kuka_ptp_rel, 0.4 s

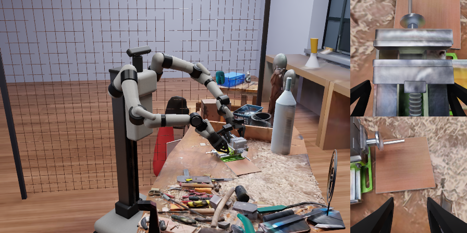R joints -42 25 -46 -89 43 46 -7, 616 -1 129, 47 49 -73, 73 -69 0, 40. L joints -62 48 -75 -81 70 24 -8, 580 208 100, 49 -33 -81, -55 -84 0, 90. Torso joints 598. Base. Camera 1252 -1399 869, -53 77 -34, 82 57 0

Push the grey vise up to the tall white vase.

R: PTP_REL {A1 0.00, A2 -0.80, A3 -0.08, A4 1.71, A5 -1.48, A6 -0.86, A7 -1.44}
R: GRIP(41.4)
L: PTP_REL {A1 -0.09, A2 -0.23, A3 0.00, A4 -0.04, A5 0.02, A6 0.33, A7 0.57}
